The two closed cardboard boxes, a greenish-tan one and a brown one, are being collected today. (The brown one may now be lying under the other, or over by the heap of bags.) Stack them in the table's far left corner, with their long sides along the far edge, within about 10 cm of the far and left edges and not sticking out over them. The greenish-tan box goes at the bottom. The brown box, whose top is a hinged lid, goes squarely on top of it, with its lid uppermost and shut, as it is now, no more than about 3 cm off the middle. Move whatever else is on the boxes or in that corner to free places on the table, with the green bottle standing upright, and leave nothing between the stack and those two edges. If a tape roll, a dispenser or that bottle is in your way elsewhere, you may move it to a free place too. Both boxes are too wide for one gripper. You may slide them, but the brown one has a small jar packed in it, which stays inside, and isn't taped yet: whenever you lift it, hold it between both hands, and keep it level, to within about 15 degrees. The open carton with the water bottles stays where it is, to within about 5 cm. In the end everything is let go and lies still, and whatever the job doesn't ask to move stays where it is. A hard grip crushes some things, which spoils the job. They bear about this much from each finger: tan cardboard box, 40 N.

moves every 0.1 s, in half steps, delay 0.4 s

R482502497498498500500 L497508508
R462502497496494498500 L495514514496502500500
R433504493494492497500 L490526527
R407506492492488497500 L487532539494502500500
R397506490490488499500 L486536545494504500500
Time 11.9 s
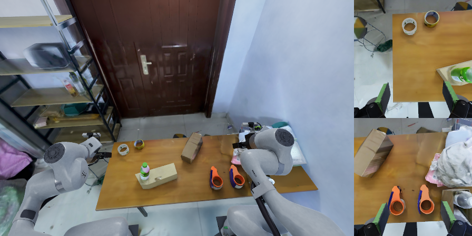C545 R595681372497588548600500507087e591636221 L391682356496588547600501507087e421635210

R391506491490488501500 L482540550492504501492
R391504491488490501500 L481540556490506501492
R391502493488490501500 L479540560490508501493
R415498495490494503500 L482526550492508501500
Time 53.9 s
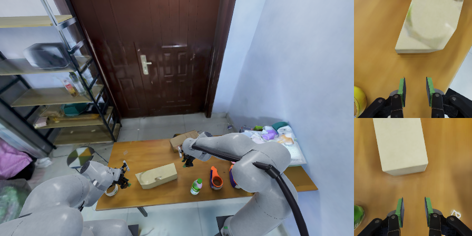C545 R510754378455589488478502598038e573615309 L415753345541591511560483422037e410610259

R484476495500494506500 L517484509e513502487
R482476495500496506500 L515484509
R486480497498496506500 L507486507
R490484499 L501488508
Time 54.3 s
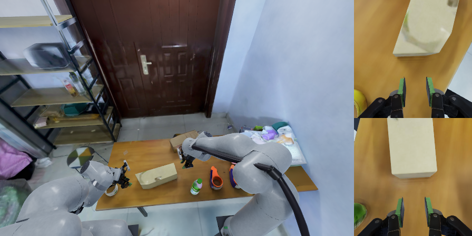C545 R508752376454588486472501596038e573615308 L417751346542590512559483421037e411610257

R494488500 L499488508500494498500
R494492502 L500488506498494498500
R494492502 L500490506
R494492504 L500492506
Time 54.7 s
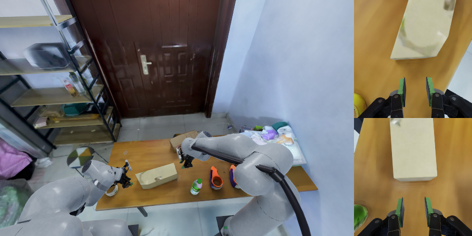C545 R506750375454587485470500595038e573614307 L418750346542590511558484420037e412610256

R495492506 L498494506
R495494506 L498498504
R495496506
R494500502
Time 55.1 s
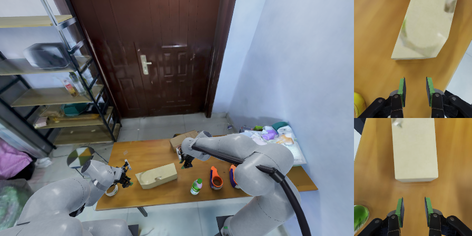C545 R506750375453587484470501595038e574614306 L419749346542590512560483422037e412610255

R494502502
R496502500
R496502500
R498502502
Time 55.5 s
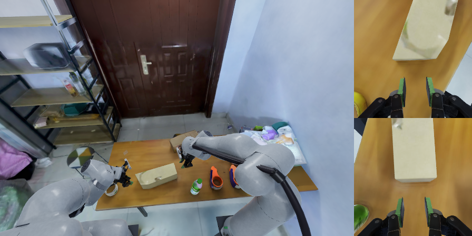C545 R506749375453587484469501595038e574614306 L419748347542590512560483422037e412610255

R498502502
R498502502
R498502502
R498504502
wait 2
R496520502 L498518506
R494534502500502498500 L499532512500502500500
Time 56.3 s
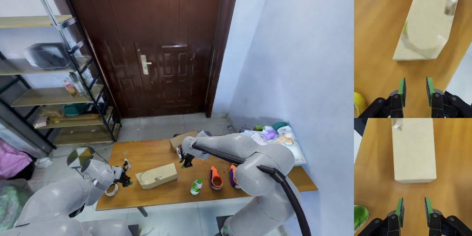C545 R506749375452586484469500595038e574614306 L419748347542590512560483422037e412610255

R494564504 L501560514
R492588505 L501584518
R492576505 L503574516
R490584505 L501586512
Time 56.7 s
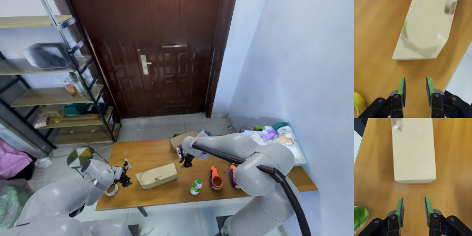C545 R505750375452586484470501595038e573615308 L418749346542590511560482422037e412610258

R489586507 L499590512
R491566509 L497572512
R484554505 L501562510502502506500
R476542502 L509548513502502506500
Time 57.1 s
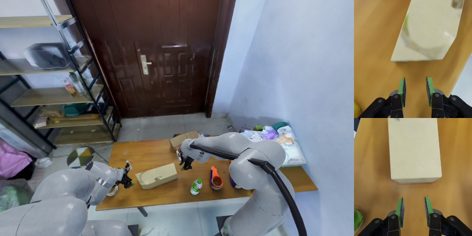C545 R505761375452586484470501595038e570618315 L420760348544589511559481422037e411610273

R466524499 L521530516504500506500
R459514493 L529518516504500506500
R461498493 L529502514504500506500
R465488493 L527490510506500505500
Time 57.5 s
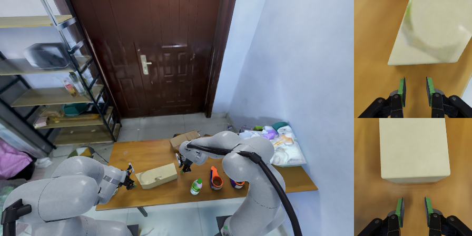C545 R504769375452586483470502595038e567622320 L421768349544589509558479421037e411611285

R471480494 L521478508506498505500
R475474494502506496500 L516472505504496506500
R483476493502504496500 L514472503504496504500
R485478491 L514472501506498503500
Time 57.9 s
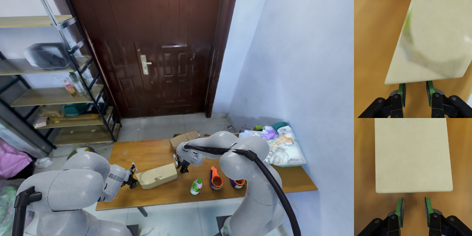C545 R498770374451586483469501595038e566623322 L426769351544589509557480420037e413612289

R487478489 L516476499506500502500
R487480487 L516480495
R487482487 L515480493
R487482487 L515482493
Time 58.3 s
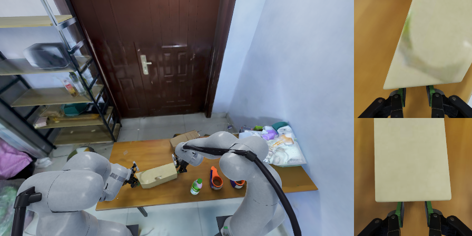C545 R497769375451586485470500595038e565623322 L426768352543590510559480421037e413612288

R489484485 L517482493
R491488485 L518482495
R495484484 L520478496
R495480484 L520474498
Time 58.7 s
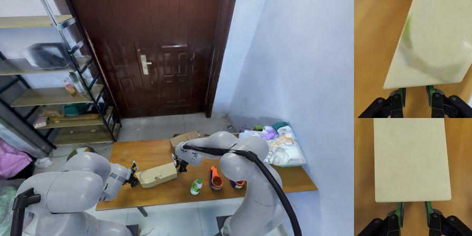C545 R496767375451586485471500596038e565623321 L425768352541590510559482421037e413611287

R495466484 L520460498
R495452484 L520448498
R495446482 L520440496
R494442480 L520438496504502496500
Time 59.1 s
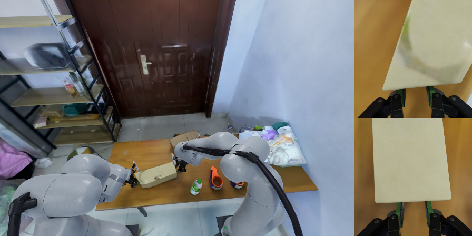C545 R496766375451586486471499596038e565622320 L425766352541591511560483422037e413611284

R494456478 L520450494503502494500
R494472476 L519464492501502492500
R494486476 L519478492501502492500
R494496478 L519486492499502492500
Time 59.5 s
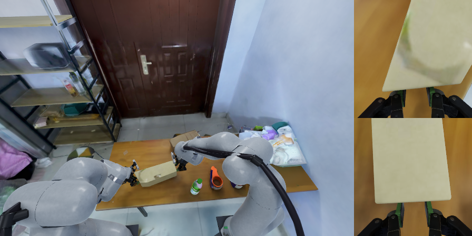C545 R496761376452587487471498596038e567620317 L425761353539592511560484421037e412610278

R494498480 L520488494500502494500
R495498482 L518488497500502494500
R495496482 L518488499500502494500
R495496482 L518488499500502494500
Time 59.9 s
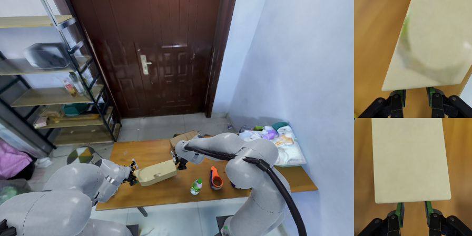C545 R496758375452587487471498596038e568618314 L426758352539591512560485421037e411609272

R495496482 L518488499500502494500
R495496482 L518488499500502494500
R495496482 L518488499500502494500
R495496484 L518488499500502494500
R493496485 L518488499500502494500
R495496484 L518488499500502494500
R493496485 L518488499500502494500
R481496492496500498500 L513488511500504494500
R468496499 L508488523500504494500
R447496514496504498500 L490486545500506494500
R428496532496504498500 L475488566499508492500
R416500547496506498500 L460490580497508492500
R408508554496506498500 L453498588495510492500
R414514549496504498500 L460504580495510492500
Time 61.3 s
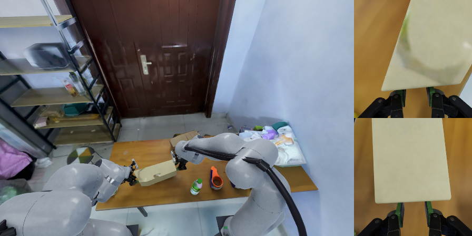C545 R495757375452587487472498596038e568619314 L425758353539591512559486421037e411609273

R414520551496504498500 L460510580495512492500
R412520551496504500500 L460512580495512492500
R418518547496504500500 L466510573497512492500
R416516549496504500500 L462510575497514492500
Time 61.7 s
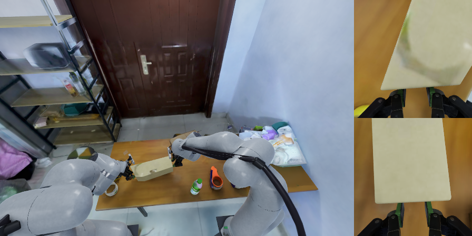C545 R486755383451587489476498597038e565621318 L415755364539591512558486420037e410610279

R412514551496506498500 L460510578497514492500
R418514547496504498500 L466510569497514492500
R414514549496504498500 L462510571495514492500
R412514551496504500500 L460512574495514492500
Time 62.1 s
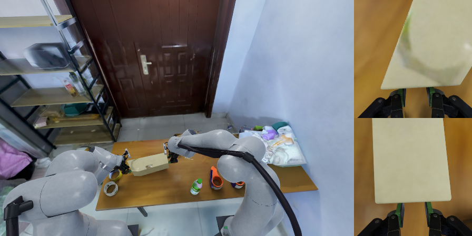C545 R479755390451587490478498598038e562625322 L408755372540591511556486419037e409612288

R420514547 L467512567495512492500
R416516551496504500500 L464514571497514492500
R414516553496504498500 L462516573497514492500
R418516549496504498500 L467518567497514492500
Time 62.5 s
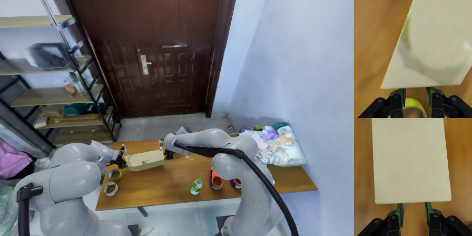C545 R471755397451587492481498598038e558629326 L399754382540591510554485417037e407614296

R414516551496506498500 L464518571497514492500
R412516555496506500500 L462518573497514492500
R418516551 L467518567497514492500
R414516555498504500500 L466520569497514492500
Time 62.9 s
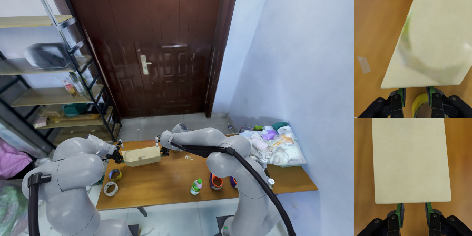C545 R463755405451587493484499599038e553635331 L390754393540591508551485415037e405618305

R412516557498506498500 L462522573497514492500
R418516553 L469522567497514492500
R414516555498506500500 L466522569497514492500
R412518557500506500500 L464524573497516492500
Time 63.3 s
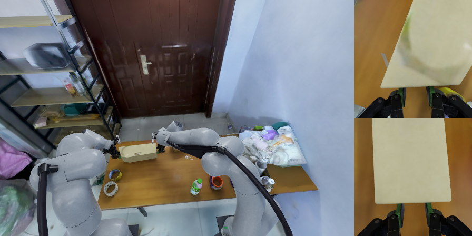C545 R456755411450587494487500599038e549641334 L383753401540591507549485414037e403622312

R418518553 L469524567497514492500
R420524553500506500500 L471532565497514492500
R422532551 L473540560497514490500
R435544543 L484552549497512490500
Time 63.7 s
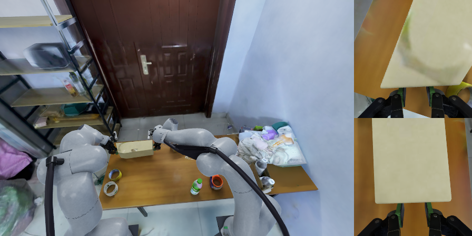C545 R448754418450587495490500599038e545648337 L374753410540592506547485413037e399628319

R447554535 L491562539497512490500
R462562523 L504572524499510490500
R473566516 L511574515499510490500
R481562512 L517572509499508490500
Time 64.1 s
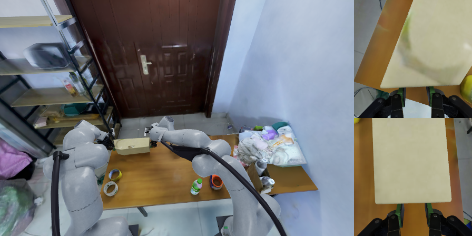C545 R440756425450587495492501600038e541658340 L366754419540592504544485412037e396636326

R485558509 L517566507501508490500
R485542511 L517552509503506490500
R483530511 L517540509505506490500
R495518512 L505528510505504490500
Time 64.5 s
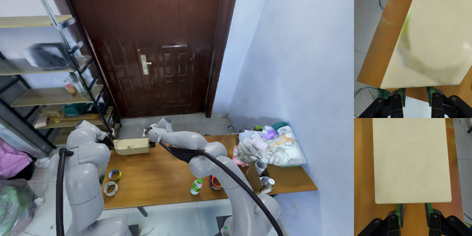C545 R438764426450587494492502600038e539665342 L365762420540592501543483411037e394641330

R505510512 L495522508505504492500
R513508511 L489520507505504492500
R515510511 L488522505505504492500
R523510508 L486524503503504490500
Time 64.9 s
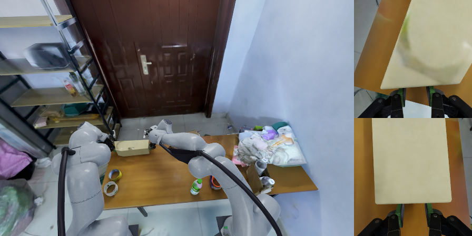C545 R438767426451587494492502600038e538668343 L365764420540592500542482411037e393643332

R531510508 L482524501503504490500
R537510507 L478524500503506492500
R543510507 L474524500503504492500
R549510506 L470524500503504494500
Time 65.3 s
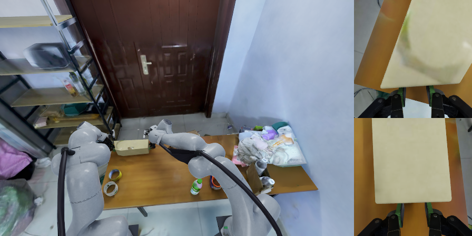C545 R438766427450586495493501600038e538667343 L364764421540592501542483411037e393643332

R547512506 L472526498503504494500
R541514505 L474528498503504494500
R534516503 L478530498503506494500
R530516504 L482530497503506494500
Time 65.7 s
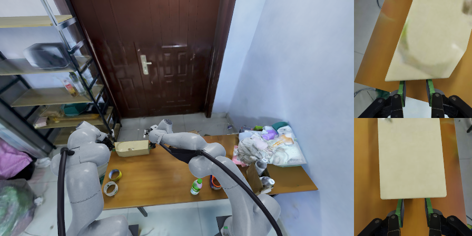C545 R439765427450586496493501600038e539667343 L363763421541591501542482411037e392644332

R526516502 L482530499503506494500
R518510503 L484530499503506494500
R508502501 L484528499503504494500
L490520503
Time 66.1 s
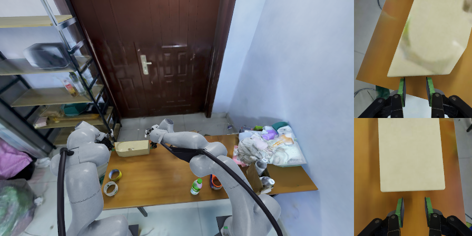C545 R441766428450586496492500600038e540665343 L362762421541591501542482411037e391644332

R496496500 L496510504
L502500504
L506492503
L506490500
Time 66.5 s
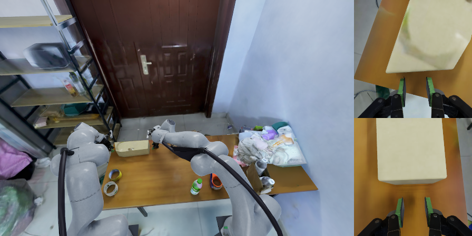C545 R444767428450587496492500600038e541664344 L359766420543590501539482410037e390646333

R500504502 L504492498
R500504502 L502494494
R500504502 L502496494
R500504502 L502496494
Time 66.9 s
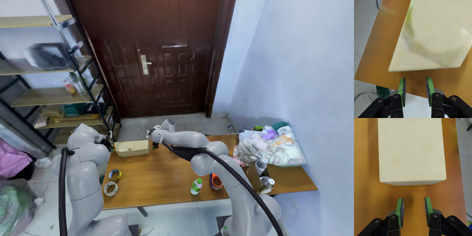C545 R444767428450586496492500600038e541664343 L359767421544590501539482410037e389648334

R500504502 L502496494
L502496494
L502498494
L502500494
L502500494
hold
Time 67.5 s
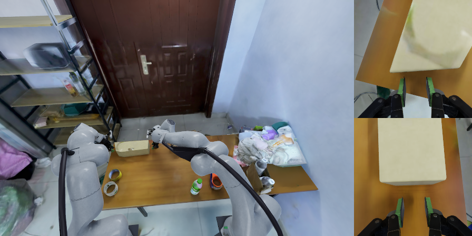C545 R444767428450586496492500600038e541664343 L359766422544590502539483409037e389648334

hold
hold
hold
hold
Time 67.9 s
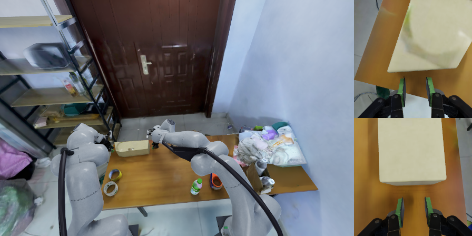C545 R444767428450586496492500600038e541664343 L360766421544590501539482410037e389647333

hold
hold
hold
hold
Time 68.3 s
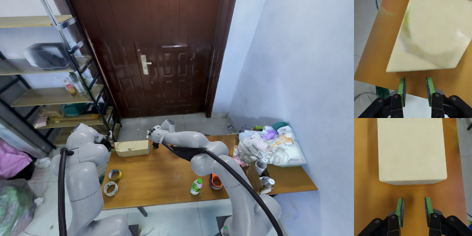C545 R444767428450587496492500600038e541664343 L360766420544590501539482410037e389647333

hold
R502482502 L494484502
R506464502 L490464501
R520428502 L486424501
R534394499 L486388499
R558394499 L514382495500500500500
R582410497496496498500 L539392491
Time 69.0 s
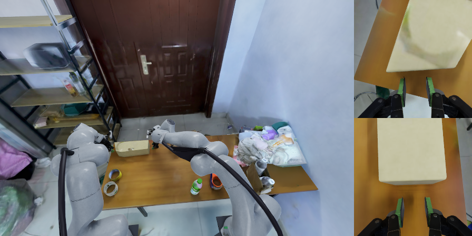C545 R444766428450587496492500600038e542663343 L359765421544590502539483410037e389646332

R602434496494494497500 L561414487
R585462487494492497500 L553450480
R585476487496490498500 L558462477496502502500
R583482489496488500500 L560466479
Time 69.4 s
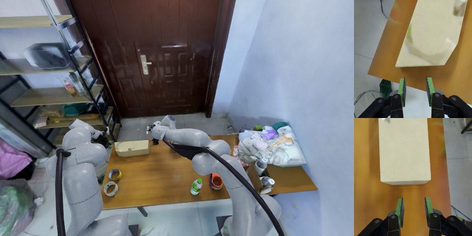C545 R447753432449586498493498600038e544658343 L359750423544589506541486410037e391640329

R592482490498486500500 L569460480498502504500
R575482488496486502500 L553466486
R577476490496486502500 L561468487500500504500
R579474489496486502500 L567474488502500504500
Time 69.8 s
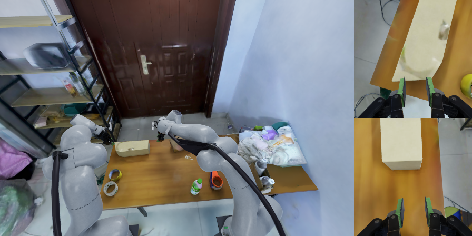C545 R460749436451587496491499600038e550651343 L371741422546589505540485410037e396633323

R586472491498484502500 L577476490
R569476486498486504500 L563480491
R573474486498486504500 L570486492502500504495
R577474488498486504500 L574492494504500504495
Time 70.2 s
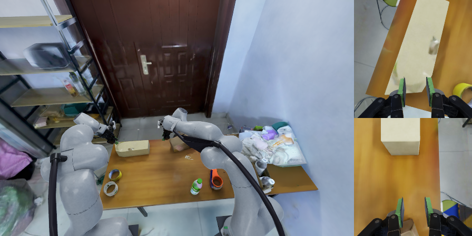C545 R471748439452587494487500599038e555649344 L381736421546589506540486410037e400628319

R585472489496486502500 L584496495504498504500
R567476486496488502500 L568498494
R571474488498486502500 L572502496504498502500
R573474490498486504500 L576506498506498500500
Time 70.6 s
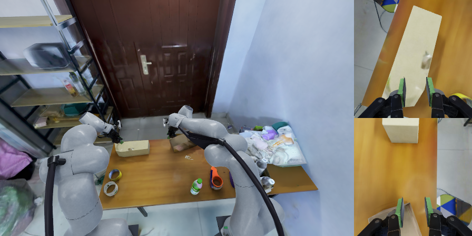C545 R481746441452587492483499599038e560647345 L390735421545589507540487409033e404625316

R582474491498484504500 L586510501508498499500
R567476488498486504500 L570506502506498500500
R570474492498486504500 L572508502
R572474494498486504500 L576506502506498500500
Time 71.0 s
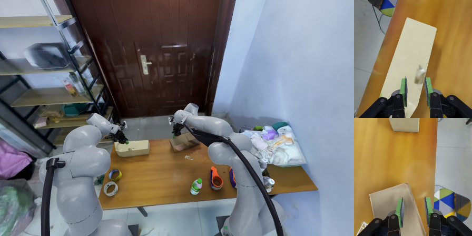C545 R493744444453588490480500598038e565645346 L403736420544589509540489409032e407623313

R578472496500484504500 L587508503506498500500
R562474495500486504500 L570506502506498500500
R564472499500486504500 L574506502506498500494
R568472500500486504500 L577506504506496498494
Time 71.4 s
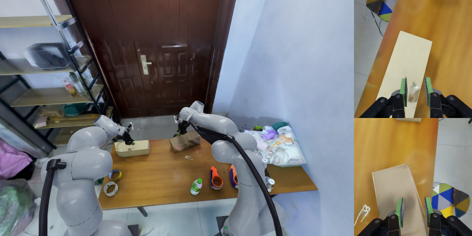C545 R504743446453587488476501597038e569645347 L414739419544589510541490409032e410622312

R577472506498484504500 L587508505506496498495
R562476503498486504500 L571504504506498500500
R565482507500486504494 L575504506506498500500
R567492511500486504494 L579506506506498500500
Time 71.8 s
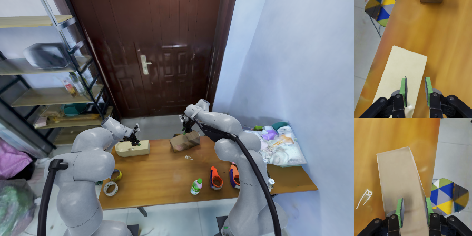C545 R514741448454588486473501596038e573644347 L424741419544589512541492409027e413621311

R575498512500484504495 L589508507506498498500
R557500509500486506500 L573504506506498498500
R559508513500486506500 L577508506506498500500
R563516515500484506500 L579510510506498500500
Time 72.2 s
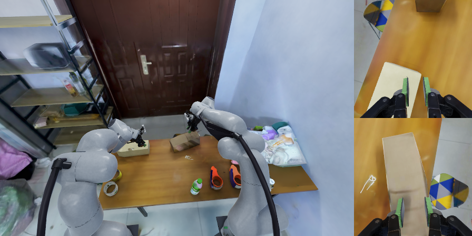C545 R525739450455588484469501595032e577644348 L435744419544589514542494409027e416621311

R570522518500484506500 L589514511506498500500
R553518516500486506500 L573512512
R556522517500486506491 L577518512504498498494
R558528517500486506491 L582520515506498498494
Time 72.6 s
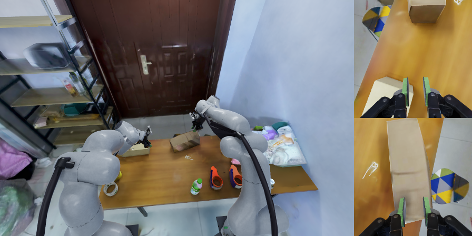C545 R536740452455588482465501594032e581646350 L447745418544588516542496409027e419621311

R562530517500486506491 L586522515506498498494
R549526516500486506500 L576520516
R545522514500488506500 L570516516
R537516511500488506500 L562510521
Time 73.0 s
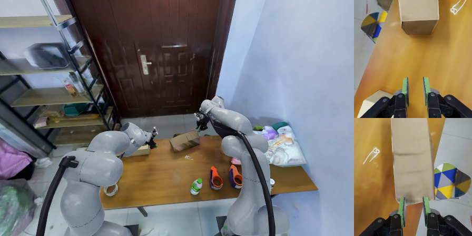C545 R547745455456588480461501592024e585652353 L459747417545588519542498409021e422622311

R531510509500488506500 L556504525504498498500
R525506508500488506500 L552502528
R519504506500488506500 L546502528e502516524
R502490500500490506500 L547492532e502514522
